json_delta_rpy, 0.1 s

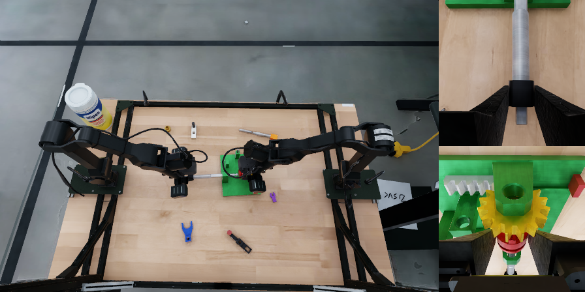R 22 -74 57, -6 50 -86, -100 -9 2, 38. L 5 138 59, 3 -46 -89, -100 -7 0, 22. Camera -290 17 1021, 41 1 -91, 1 -100 0

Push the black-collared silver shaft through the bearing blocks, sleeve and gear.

{"right": {"grip": 0.44}, "left": {"position": {"x": 0.1, "y": -3.0, "z": 0.8}, "grip": 0.12}}
